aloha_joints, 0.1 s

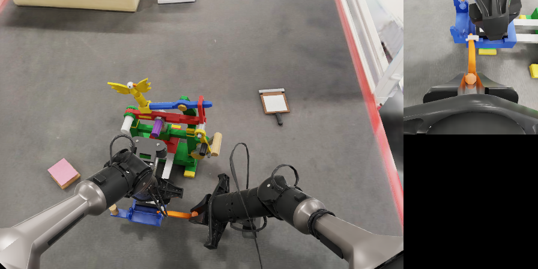R joints 28 105 -55 67 39 74, 286 -8 75, 12 73 -67, 99 -15 1, 15. L joints -34 108 -74 8 50 -28, 344 98 73, 26 -2 -96, 18 98 3, 60. Camera 22 -23 795, 56 0 -83, 1 -100 0
[-0.594, 1.883, -1.285, 0.137, 0.865, -0.495, 0.70, 0.484, 1.827, -0.957, 1.175, 0.673, 1.286, 0.17]

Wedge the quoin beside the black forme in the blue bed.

[-0.598, 1.881, -1.287, 0.130, 0.864, -0.503, 0.22, 0.483, 1.827, -0.957, 1.176, 0.674, 1.286, 0.00]
